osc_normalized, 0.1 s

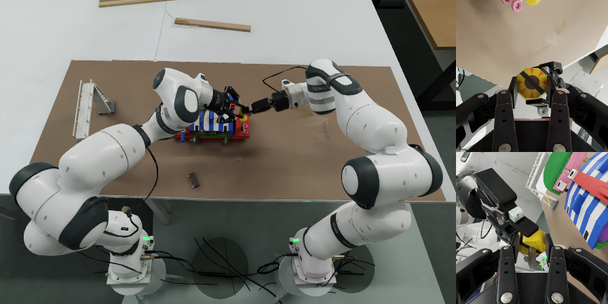R 421 -82 280, -23 96 -18, 43 -7 -90, 38. L 417 -65 284, 14 -74 -66, 87 -23 44, 38. Camera -189 -7 1126, 46 -1 -89, 0 -100 2

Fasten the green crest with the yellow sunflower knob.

[0.000, 0.000, 0.000, 0.000, 0.000, 0.000, 0.88, 0.000, 0.000, 0.000, 0.000, 0.000, 0.000, 1.00]
